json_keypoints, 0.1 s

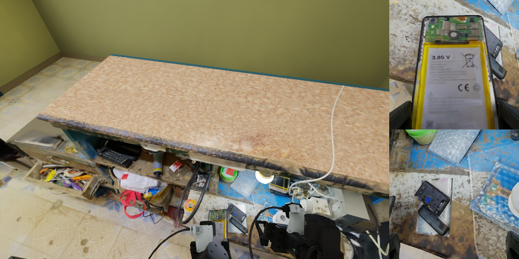R 216 -255 96, 67 5 -74, -29 -90 -33, 90. L 230 -78 43, 51 -51 -69, -31 -86 41, 72. Camera 128 22 733, 65 -18 -74, -27 -96 0
{"right": {"points": [135.6, -261.5, 184.8, 232.2, -205.8, 114.4, 200.7, -304.3, 78.4]}, "left": {"points": [168.5, -16.7, 125.0, 216.0, -117.9, 61.5, 244.3, -39.1, 23.7]}}

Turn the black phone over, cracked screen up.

{"right": {"points": [144.3, -256.1, 197.4, 246.8, -193.4, 143.0, 211.3, -280.2, 86.4]}, "left": {"points": [179.3, -11.9, 150.5, 230.1, -119.4, 106.7, 246.7, -59.3, 54.2]}}
